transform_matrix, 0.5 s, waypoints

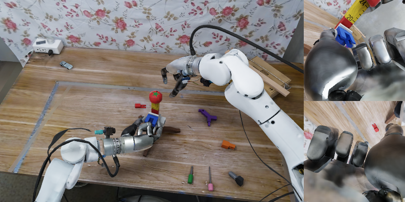R 590 -67 231, -10 36 -93, -96 -30 -1, 54, tips 26 -127 249, 26 -193 248, 29 -143 144, 51 -138 138, 63 -148 117. L 492 -4 165, 95 -30 0, -30 -95 0, 38, tips -45 147 230, -45 196 230, -14 157 133, 6 159 130, 23 168 117. Camera 36 -36 891, 60 4 -80, 6 -100 0
right matrix: 0.278 -0.955 -0.099 0.590 -0.886 -0.295 0.358 -0.067 -0.371 -0.012 -0.929 0.231; gripper: 0.054; thumb: 0.026 -0.127 0.249; index: 0.026 -0.193 0.248; middle: 0.029 -0.143 0.144; ring: 0.051 -0.138 0.138; little: 0.063 -0.148 0.117
left matrix: -0.003 -0.300 0.954 0.492 -0.004 -0.954 -0.300 -0.004 1.000 -0.005 0.001 0.165; gripper: 0.038; thumb: -0.045 0.147 0.230; index: -0.045 0.196 0.230; middle: -0.014 0.157 0.133; ring: 0.006 0.159 0.130; little: 0.023 0.168 0.117

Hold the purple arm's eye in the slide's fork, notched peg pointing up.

right matrix: 0.279 -0.955 -0.099 0.590 -0.886 -0.296 0.358 -0.067 -0.371 -0.012 -0.929 0.231; gripper: 0.056; index: 0.026 -0.192 0.248
left matrix: -0.005 -0.301 0.954 0.484 -0.003 -0.954 -0.301 -0.001 1.000 -0.004 0.004 0.164; gripper: 0.058; thumb: -0.049 0.138 0.232; index: -0.047 0.202 0.231
